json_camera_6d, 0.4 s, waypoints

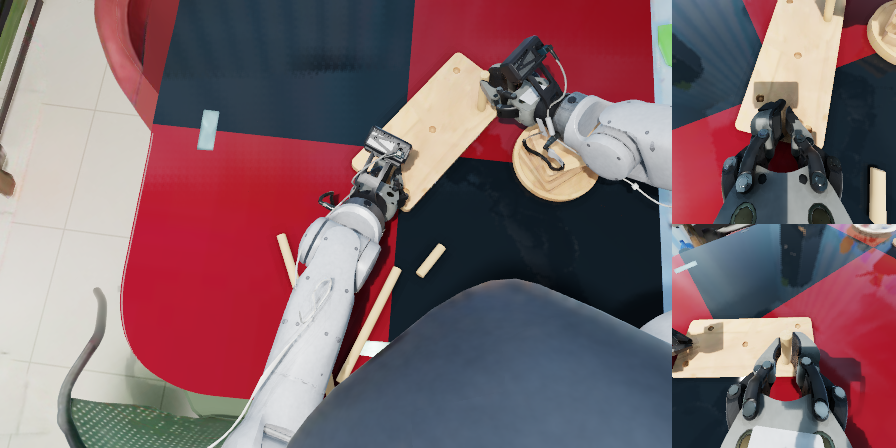R 255 -240 1001, -66 -48 58, 68 -70 19, 14. L 100 -91 1022, 39 -55 74, 88 45 -13, 0. Camera 997, 0 -27 -96
{"right": {"position": [0.255, -0.240, 1.001], "rotation": [-0.314, -0.521, -0.794, 0.684, -0.704, 0.191], "gripper": 0.014}, "left": {"position": [0.100, -0.091, 1.022], "rotation": [0.267, -0.704, -0.658, 0.883, 0.452, -0.126], "gripper": 0.000}}

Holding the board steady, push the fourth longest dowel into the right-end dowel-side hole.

{"right": {"position": [0.264, -0.230, 1.004], "rotation": [-0.252, -0.472, -0.845, 0.686, -0.703, 0.188], "gripper": 0.000}, "left": {"position": [0.099, -0.089, 1.024], "rotation": [0.265, -0.710, -0.652, 0.884, 0.449, -0.129], "gripper": 0.000}}
